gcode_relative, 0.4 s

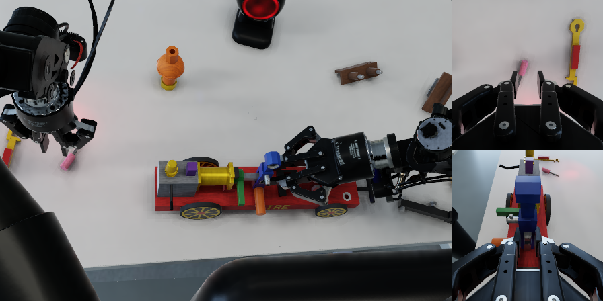R 313 -35 99, 1 87 -50, 100 0 1, 21. L 373 311 92, -2 1 -100, 22 98 1, 29. Camera 3 197 883, 41 -18 -89, -9 -98 16

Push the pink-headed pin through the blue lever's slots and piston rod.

T1 G91 G1 X0.0 Y0.0 Z0.0 A0.0 B0.0 C0.0 S0.0
T2 G91 G1 X0.4 Y-0.2 Z-25.7 A0.9 B4.3 C-18.5 S31.0
